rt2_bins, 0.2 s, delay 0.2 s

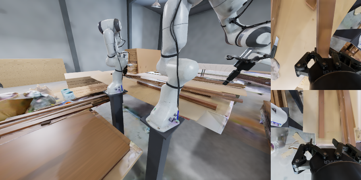R 367 -537 565, 2 34 -94, 100 -2 1, 87. L 264 555 463, 0 3 -100, -83 -56 -1, 53. Camera -492 -571 737, 61 71 -36, 76 -65 1

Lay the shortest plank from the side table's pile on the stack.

0 128 128 128 128 128 128 4 139 107 127 128 127 117 198
